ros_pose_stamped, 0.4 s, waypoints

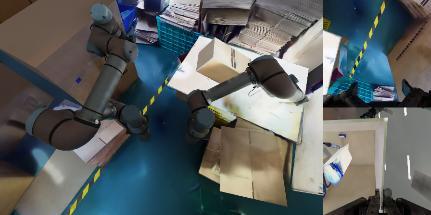R 462 -584 195, 54 74 40, -6 -44 89, 4. L 379 282 416, 46 -1 -89, 0 100 -2, 87. Camera -314 -13 1019, 42 6 -90, 8 -100 -4
right_pose: {position: {x: 0.4615, y: -0.5845, z: 0.1955}, orientation: {x: 0.225, y: 0.499, z: 0.819, w: 0.173}}
right_gripper: {position: 0.0043}
left_pose: {position: {x: 0.3788, y: 0.2821, z: 0.4164}, orientation: {x: -0.002, y: 0.972, z: -0.008, w: 0.235}}
left_gripper: {position: 0.0873}

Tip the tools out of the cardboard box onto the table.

right_pose: {position: {x: 0.4577, y: -0.5998, z: 0.2255}, orientation: {x: 0.227, y: 0.431, z: 0.858, w: 0.162}}
right_gripper: {position: 0.0000}
